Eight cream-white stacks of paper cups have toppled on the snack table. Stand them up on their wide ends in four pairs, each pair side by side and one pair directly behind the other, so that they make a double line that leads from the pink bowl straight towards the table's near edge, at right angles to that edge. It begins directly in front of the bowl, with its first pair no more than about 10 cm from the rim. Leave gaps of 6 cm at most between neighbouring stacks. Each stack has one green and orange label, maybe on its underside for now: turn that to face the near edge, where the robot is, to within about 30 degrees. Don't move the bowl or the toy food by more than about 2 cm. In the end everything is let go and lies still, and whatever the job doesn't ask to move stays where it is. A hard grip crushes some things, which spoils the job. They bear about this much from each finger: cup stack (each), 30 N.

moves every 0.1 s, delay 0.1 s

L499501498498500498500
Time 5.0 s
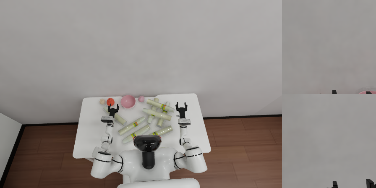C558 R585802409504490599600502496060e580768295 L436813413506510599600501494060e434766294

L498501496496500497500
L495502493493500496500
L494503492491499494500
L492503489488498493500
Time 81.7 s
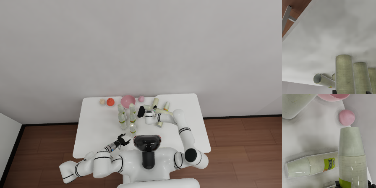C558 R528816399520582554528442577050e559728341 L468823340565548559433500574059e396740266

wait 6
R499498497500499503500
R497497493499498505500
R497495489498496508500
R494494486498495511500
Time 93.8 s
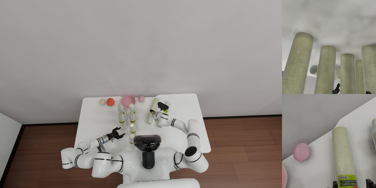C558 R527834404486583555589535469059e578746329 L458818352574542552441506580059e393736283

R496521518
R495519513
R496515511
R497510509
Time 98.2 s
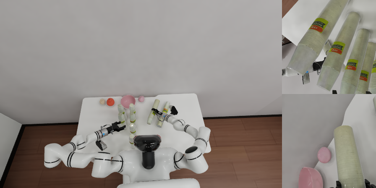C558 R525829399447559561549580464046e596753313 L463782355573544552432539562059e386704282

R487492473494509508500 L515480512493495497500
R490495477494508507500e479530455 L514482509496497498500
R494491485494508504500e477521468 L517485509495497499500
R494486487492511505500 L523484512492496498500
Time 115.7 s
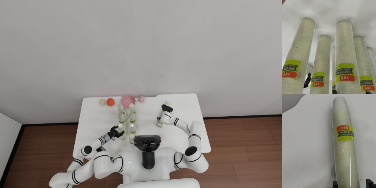C558 R544841383500596529591512460059e584748327 L456798349554557561425501566059e396731251

R498516504 L490491489
R498511503 L490491488
R499508502 L490491488
R499504501500500500494 L490491489
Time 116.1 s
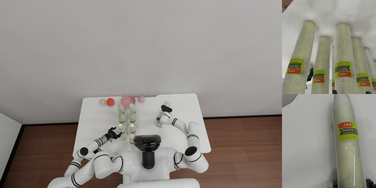C558 R544846384500596529591512460059e581749327 L452794345555557561425501566059e397727245

R499501500500501500494 L490490489
R498500500500500500488 L491490490
R499500500500500500488 L492490491
R499500499500500500488 L495489494
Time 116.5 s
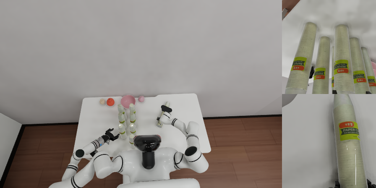C558 R544846385500596529591512460050e580749327 L448790341554557561425501566059e399723241

R499500499500500500488 L498489495
R499493499500500500488 L499489496
R499485499500500500488 L498489497
R500477501500500500494 L498489498
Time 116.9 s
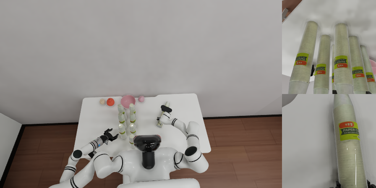C558 R543844384501596529591511460047e581748327 L448785340554557561425501566059e399719239

R500475502500500501494 L498490498
R499477503501500501494 L499491498
R500486502501501500504 L499495498
R498488501 L500496499
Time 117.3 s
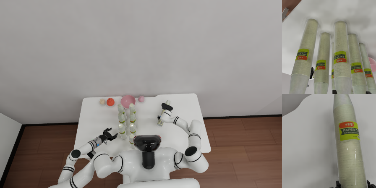C558 R544836384501596529591511460047e584746329 L447782339554558561425501566059e399717238

R499488501 L500496499
R499488502 L500496499e502501498
R499490502 L500497499
R499491501 L500497500
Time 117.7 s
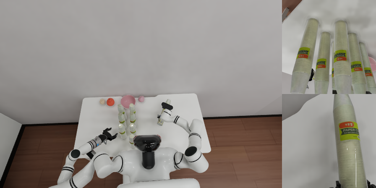C558 R543832384501596529591511460047e585744329 L447780339554558561425501566059e399716238

R499491501 L500497500
R499491501 L500497499
R499491502 L500498499
R499494502
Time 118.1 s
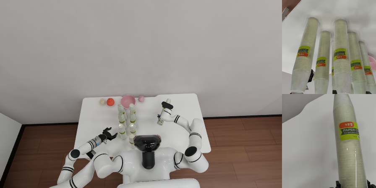C558 R543829384501596529591511460047e585743330 L447779339554558561425501566059e399716238

R500497501
hold
hold
hold
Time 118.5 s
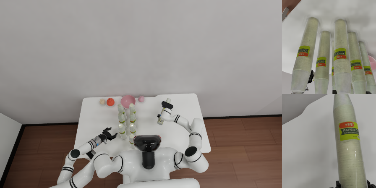C558 R543828384501596529591512460047e586742330 L447779339554558561425501566059e398715239

hold
R498499505499497502500 L502498504499500499500
R497499509499495503500 L505496508498500498500
R497498516501493504500 L509494514497499498500
R496499518501490505500 L511493518496499497500
R497501520502489507500 L514492522495500497500
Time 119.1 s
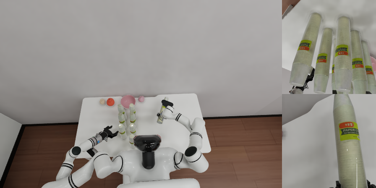C558 R541828389492596528595516472047e587742330 L450777344556558559424509564059e394712246

R499503521504487508500 L516492525494499496500
R502505515506488508500 L519491527494498497500
R503506510508490508500 L521492528494497498500
R502505505506494505500 L516493520498499500500e494488536
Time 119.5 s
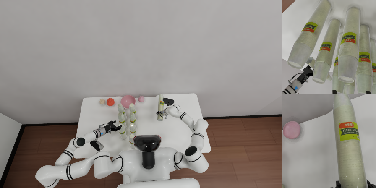C558 R540830395475591532596529493047e592743327 L457774355557561555421522557059e388706263

R502504502507495505500 L517494520498499500500e498487537
R499504501511491506500 L523496523494496498500
R502505499508494504500 L518494521498498500500
R501504497508495504500 L519494520499499501500
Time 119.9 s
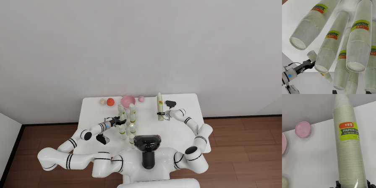C558 R541832395466586539594535505047e598747320 L464772363556563554419528552059e387699281

R498503497512493505500 L524497522495495499500
R500505495509495503500 L521494520499499501500
R498504493509496503500 L522497517499498501500
R494500493513494503500 L526499520495494499500e510529534
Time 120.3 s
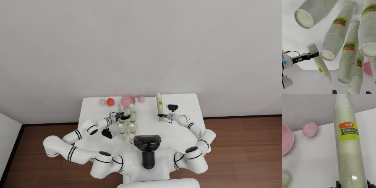C558 R541833395458577548591537520047e602750312 L471772371552567554415533541059e389700295

R497503492510495503500 L525496517498497499500
R494499492510496502500 L524498516497496499500
R494495492513496500500 L527500519495494499500
R492497490510496500500 L525498515497496499500
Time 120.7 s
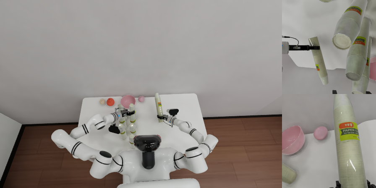C558 R539832391452567557588534533047e603754302 L481771379549569554413537532059e394708307

R487492489510497499500e492517471 L524501515497496499500
R483485489513497497500e483526458 L527504518495493499500
R485487491509499498500 L524501514497495499500
R485483492507500496500 L522503512497497499500
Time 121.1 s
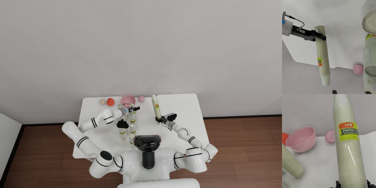C558 R534829386452560564587526541047e599761289 L490771385546571554411540523059e403712319

R480476491508500494500 L521507514496495498500
R476473490508501495500 L523506514496495498500
R485483494506501497500 L515505508498497499500
R488486496504501497500 L512504507498498499500
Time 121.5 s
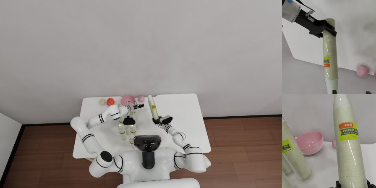C558 R527820383456556570589515543047e587767277 L497774390544572554411544514059e411715326

R489487495503500496500 L511506507497498500500
R486484496503500498500 L512504507498498500500
R490489496502500497500 L510504504499498499500
R490491496502500498500 L508503504499498499500
